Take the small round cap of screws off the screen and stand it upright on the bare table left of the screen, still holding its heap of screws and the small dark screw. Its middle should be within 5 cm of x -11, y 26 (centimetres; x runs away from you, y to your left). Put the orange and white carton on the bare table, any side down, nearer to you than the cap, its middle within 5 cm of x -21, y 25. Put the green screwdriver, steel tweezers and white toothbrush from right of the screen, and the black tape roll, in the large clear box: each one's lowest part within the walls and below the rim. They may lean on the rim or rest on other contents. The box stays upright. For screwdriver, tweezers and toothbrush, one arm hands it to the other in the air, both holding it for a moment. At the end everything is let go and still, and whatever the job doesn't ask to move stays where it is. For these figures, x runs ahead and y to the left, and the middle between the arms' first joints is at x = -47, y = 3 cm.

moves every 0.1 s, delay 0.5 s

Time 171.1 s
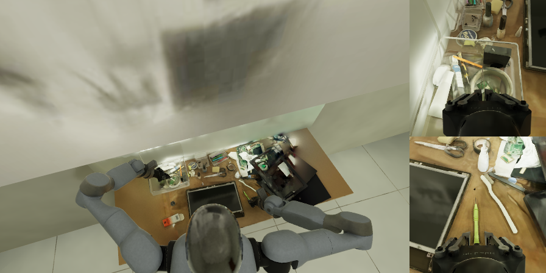C555 R567846366478588541588500547026e644727292 L439840401551584520538500407007e384709326

hold
hold
hold
hold
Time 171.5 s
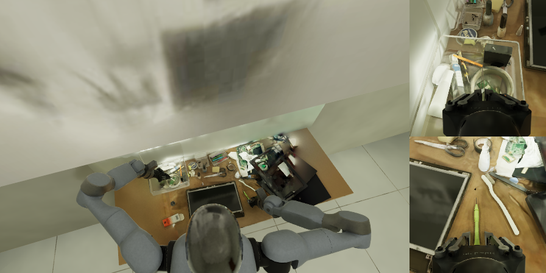C555 R566848366478588541588500547026e643728293 L439840401551584520538500407007e384709327

R500500500500500500473 L500500500500500500518
R500500500500500500473 L500500500500500500518
R500500500500500500483 L500500500500500500515
R500500500500500500492 L500500500500500500505
R500500500500500500492
R500500500500500500492
hold
R499484500 L500491500
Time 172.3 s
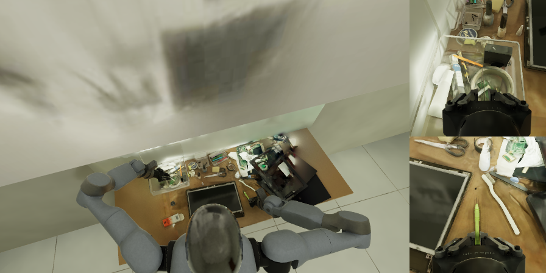C555 R566848366478589541588500547009e643728293 L439840401551584520538500407023e384709327

R499469500500499500492 L500481500
R484463504501491501492 L506471496500501500500
R469468504501484501492 L513468491499502501500
R464478505501482500492 L525476484499504501500
R464486505501482501492 L532485481499505501500e495495492
R475492503501488501492 L524494481498504501500e495501494
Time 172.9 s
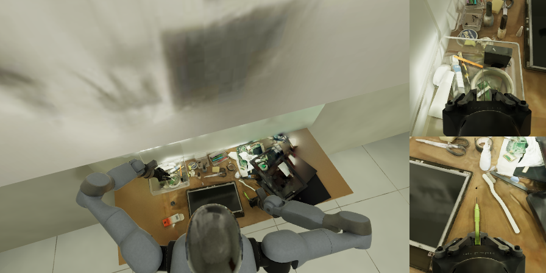C555 R566843365478589540588500548009e644727293 L439837402551584521538500407024e383707326

R479494504501489500492 L525493484499504501500
R473493503500485500492 L528493483499504502500
R476493504500487500492 L527493485499504501500
R477494504501488500492 L528493485499505501500
